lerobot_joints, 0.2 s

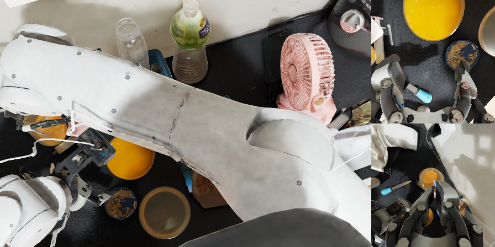R joints 37 -115 -44 -38 47 -13 49, 545 207 250, 39 41 -82, 87 -45 18, 2. L joints 29 -34 -26 -117 25 -8 -64, 402 140 66, 28 -37 -89, -88 -46 -9, 83. Camera 178 15 896, 31 -11 -94, -34 -94 0
{"right_j1.pos": 36.9, "right_j2.pos": -114.5, "right_j3.pos": -44.3, "right_j4.pos": -38.3, "right_j5.pos": 46.9, "right_j6.pos": -12.7, "right_j7.pos": 48.8, "right_grip.pos": 2, "left_j1.pos": 28.8, "left_j2.pos": -33.8, "left_j3.pos": -25.5, "left_j4.pos": -116.8, "left_j5.pos": 25.3, "left_j6.pos": -7.8, "left_j7.pos": -63.8, "left_grip.pos": 69}

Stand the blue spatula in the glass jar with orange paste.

{"right_j1.pos": 35.3, "right_j2.pos": -113.2, "right_j3.pos": -39.6, "right_j4.pos": -38.3, "right_j5.pos": 41.9, "right_j6.pos": -11.4, "right_j7.pos": 50.0, "right_grip.pos": 0, "left_j1.pos": 28.6, "left_j2.pos": -38.6, "left_j3.pos": -24.9, "left_j4.pos": -115.7, "left_j5.pos": 25.8, "left_j6.pos": -7.8, "left_j7.pos": -70.3, "left_grip.pos": 70}
